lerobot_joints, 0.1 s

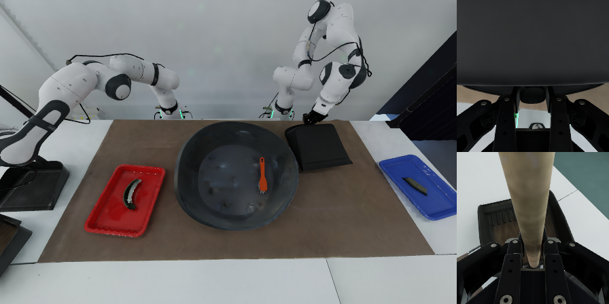R joints -26 51 -15 -57 22 155 -11, 796 -925 220, 65 -39 -65, -52 -85 -2, 21. L joints -32 -48 37 -159 27 110 -22, 292 466 118, -11 -2 -99, 13 -99 0, 35. Camera 977 -40 803, -58 4 -81, 3 100 3
{"right_j1.pos": -25.6, "right_j2.pos": 51.2, "right_j3.pos": -14.6, "right_j4.pos": -56.5, "right_j5.pos": 21.7, "right_j6.pos": 154.6, "right_j7.pos": -11.0, "right_grip.pos": 24, "left_j1.pos": -32.4, "left_j2.pos": -47.8, "left_j3.pos": 36.8, "left_j4.pos": -158.9, "left_j5.pos": 26.6, "left_j6.pos": 109.8, "left_j7.pos": -21.5, "left_grip.pos": 40}

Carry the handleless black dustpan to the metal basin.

{"right_j1.pos": -25.6, "right_j2.pos": 51.6, "right_j3.pos": -14.4, "right_j4.pos": -56.9, "right_j5.pos": 22.1, "right_j6.pos": 155.2, "right_j7.pos": -11.5, "right_grip.pos": 0, "left_j1.pos": -33.4, "left_j2.pos": -49.3, "left_j3.pos": 36.8, "left_j4.pos": -154.1, "left_j5.pos": 23.4, "left_j6.pos": 105.6, "left_j7.pos": -20.5, "left_grip.pos": 0}
